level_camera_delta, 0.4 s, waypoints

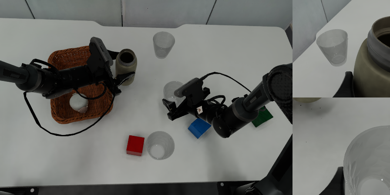R 143 638 346, -50 57 65, 80 0 61, 80. L -28 545 398, 79 30 53, 50 18 -85, 66. Camera 701, 6 88 47, 100 -7 0

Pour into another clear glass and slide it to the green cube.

R556496512501518501460 L500501500500500500459
